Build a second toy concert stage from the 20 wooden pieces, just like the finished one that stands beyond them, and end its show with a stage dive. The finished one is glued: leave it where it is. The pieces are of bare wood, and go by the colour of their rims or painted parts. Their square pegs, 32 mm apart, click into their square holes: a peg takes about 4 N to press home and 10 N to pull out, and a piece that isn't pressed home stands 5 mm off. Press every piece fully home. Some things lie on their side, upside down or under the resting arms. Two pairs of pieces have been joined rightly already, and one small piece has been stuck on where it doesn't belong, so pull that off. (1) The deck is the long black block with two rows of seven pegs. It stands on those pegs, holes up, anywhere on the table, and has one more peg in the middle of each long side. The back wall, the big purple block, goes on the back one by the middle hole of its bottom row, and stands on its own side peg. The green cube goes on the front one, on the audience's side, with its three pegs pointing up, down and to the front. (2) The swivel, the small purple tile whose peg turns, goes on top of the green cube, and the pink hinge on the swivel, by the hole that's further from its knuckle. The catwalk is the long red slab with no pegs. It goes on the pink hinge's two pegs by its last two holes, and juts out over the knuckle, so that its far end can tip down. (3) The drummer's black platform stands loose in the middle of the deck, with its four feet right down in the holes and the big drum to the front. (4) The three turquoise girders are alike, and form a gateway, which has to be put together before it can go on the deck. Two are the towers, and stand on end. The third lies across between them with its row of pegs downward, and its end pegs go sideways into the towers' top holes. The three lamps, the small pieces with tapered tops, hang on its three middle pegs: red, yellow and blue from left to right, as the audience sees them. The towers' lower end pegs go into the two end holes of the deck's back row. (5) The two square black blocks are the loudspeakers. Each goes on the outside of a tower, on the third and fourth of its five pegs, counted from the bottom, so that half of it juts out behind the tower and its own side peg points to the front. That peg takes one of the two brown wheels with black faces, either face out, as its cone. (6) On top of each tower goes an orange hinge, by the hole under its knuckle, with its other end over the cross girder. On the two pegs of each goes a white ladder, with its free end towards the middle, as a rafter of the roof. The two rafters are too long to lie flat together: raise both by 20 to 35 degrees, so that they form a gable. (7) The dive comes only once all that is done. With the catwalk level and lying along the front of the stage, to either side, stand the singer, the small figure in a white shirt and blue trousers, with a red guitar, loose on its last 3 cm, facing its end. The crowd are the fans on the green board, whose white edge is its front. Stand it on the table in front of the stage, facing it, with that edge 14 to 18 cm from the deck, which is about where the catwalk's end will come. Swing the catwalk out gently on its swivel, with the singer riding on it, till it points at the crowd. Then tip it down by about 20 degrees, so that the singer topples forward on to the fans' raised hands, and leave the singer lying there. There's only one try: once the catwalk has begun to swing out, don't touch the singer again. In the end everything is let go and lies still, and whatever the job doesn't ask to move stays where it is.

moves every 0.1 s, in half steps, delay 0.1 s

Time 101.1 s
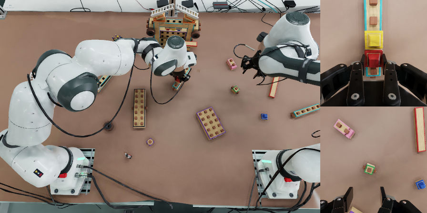C571 R603712366500600500586500450051e639590267 L520750378512599503585492447031e425628317

L498496502
L498496502
L498496500
L498496500
L498496498
L498498498
L498498498
L498498498498500506490
L498500500496500512490
L500502500494500518490
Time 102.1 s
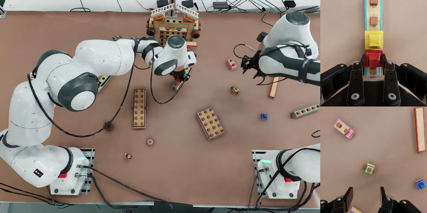C571 R603712366500600500586500450051e639590267 L520750379511599503585493448031e425629317

L506504500494500520490
L508510500496500514490
L506516500498500510490
L502522498
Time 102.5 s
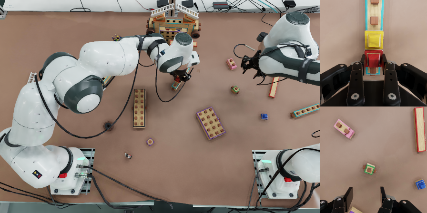C571 R603712366500600500586500450051e639590267 L519750378501600500586499448031e428631317

L496522496
L494524494
L492528492
L492528492
L492528492
L496520496
L500514500
L504508502
